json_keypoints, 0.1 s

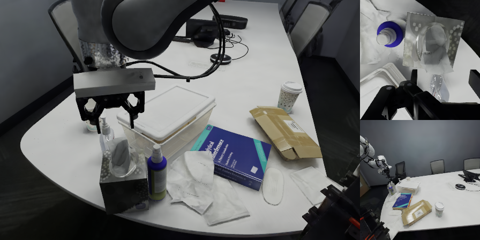R 604 398 235, 0 0 -100, 35 94 0, 72. Camera 170 568 589, 62 -52 -59, -62 -78 5
{"arm": {"points": [604.0, 398.8, 354.5, 588.0, 355.4, 234.7, 620.2, 441.3, 234.4]}}

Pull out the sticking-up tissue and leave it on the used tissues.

{"arm": {"points": [600.2, 397.7, 336.0, 584.2, 354.5, 216.1, 616.4, 440.3, 215.9]}}
